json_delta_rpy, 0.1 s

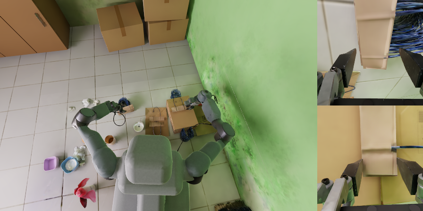R 568 -294 200, 8 30 -95, 96 24 16, 47. L 570 310 106, 33 -27 -90, 90 38 22, 60. Camera -11 -21 1550, 40 -1 -92, 3 -100 2

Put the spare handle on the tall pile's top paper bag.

{"right": {"position": {"x": 0.1, "y": -1.3, "z": -2.0}, "grip": 0.37}, "left": {"position": {"x": 0.1, "y": 0.4, "z": -3.2}, "grip": 0.60}}
